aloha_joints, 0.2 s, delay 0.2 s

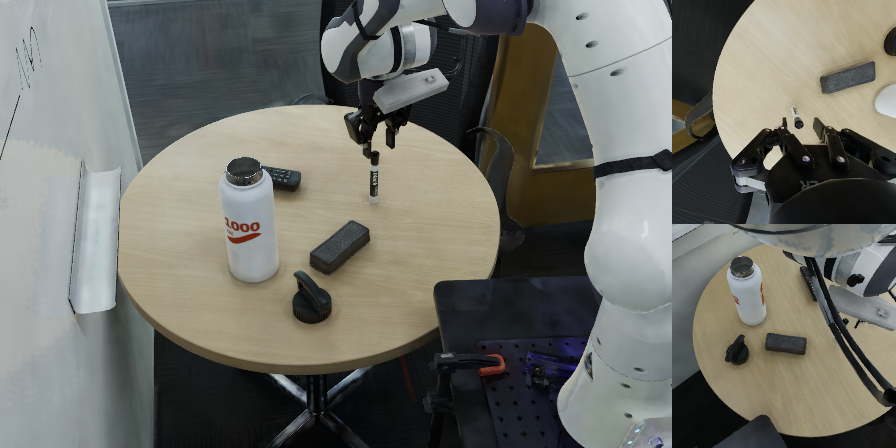R joints -53 38 -14 -103 11 139 -14, 596 256 139, -1 -2 -100, -50 87 -1, 50. Camera -588 398 1010, 74 -4 -67, -6 -100 -1
[-0.933, 0.663, -0.251, -1.796, 0.194, 2.430, -0.249, 0.57]

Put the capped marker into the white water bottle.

[-0.950, 0.713, -0.233, -1.765, 0.214, 2.466, -0.263, 0.57]
